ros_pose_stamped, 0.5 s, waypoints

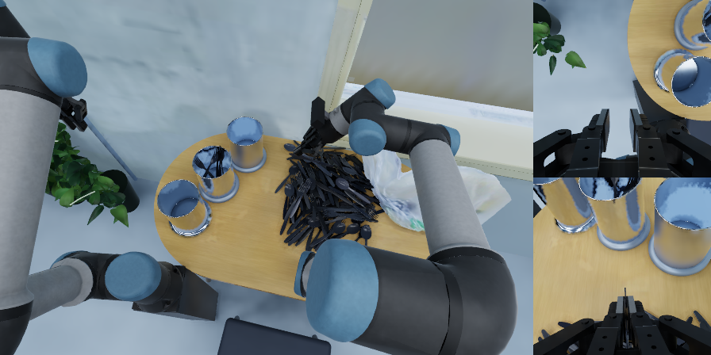R 384 -108 246, -6 59 -81, 99 -8 -13, 2. L 300 439 441, -2 0 -100, -18 -98 0, 20. Camera -109 -30 975, 48 2 -88, 5 -100 1
right_pose: {position: {x: 0.3844, y: -0.1079, z: 0.2459}, orientation: {x: -0.712, y: -0.630, z: -0.182, w: 0.252}}
right_gripper: {position: 0.0022}
left_pose: {position: {x: 0.3001, y: 0.4395, z: 0.4415}, orientation: {x: 0.996, y: -0.091, z: -0.012, w: 0.001}}
left_gripper: {position: 0.0198}

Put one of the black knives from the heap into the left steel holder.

right_pose: {position: {x: 0.3057, y: 0.0029, z: 0.3527}, orientation: {x: -0.530, y: -0.710, z: -0.241, w: 0.396}}
right_gripper: {position: 0.0001}
left_pose: {position: {x: 0.3001, y: 0.4395, z: 0.4416}, orientation: {x: 0.996, y: -0.091, z: -0.011, w: 0.001}}
